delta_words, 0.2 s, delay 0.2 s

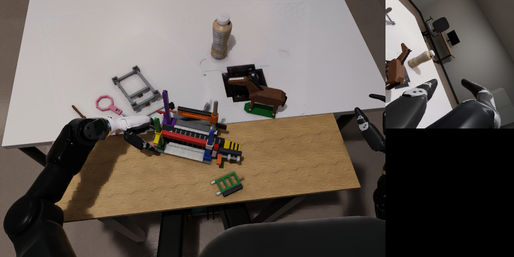R 381 556 339, -59 1 81, 37 -89 28, 34, tips -1 89 172, -2 142 179, -14 100 120, -32 100 120, -50 102 118. L -107 794 351, 62 67 -41, 40 18 90, 45, tips -2 93 167, -6 151 175, 7 102 116, 26 106 115, 44 111 111. Camera 872, 0 90 45, 100 0 0

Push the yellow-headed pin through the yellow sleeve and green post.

R right 0 open 5t500500500i500500500r500500500 L right 1 near 13 cw 1 open 5i500499500
